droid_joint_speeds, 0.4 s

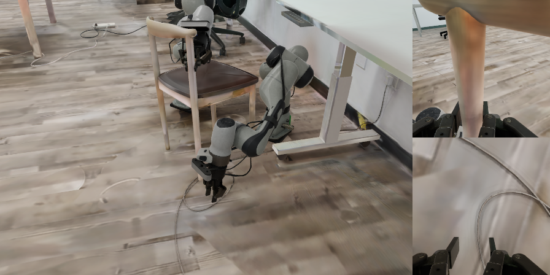R joints -144 52 -39 -89 37 138 8, -743 -341 67, -18 8 -98, 39 92 1, 44. L joints -106 8 -43 -102 -46 173 57, -636 -173 570, -85 -38 -37, -39 92 -5, 31. Camera -1655 -947 1107, 68 47 -56, 57 -82 0

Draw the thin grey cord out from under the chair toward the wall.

[0.00, 0.00, 0.00, 0.00, 0.00, 0.00, 0.00, 0.50, 0.05, -0.02, -0.04, -0.01, 0.00, -0.01, -0.01, 1.00]
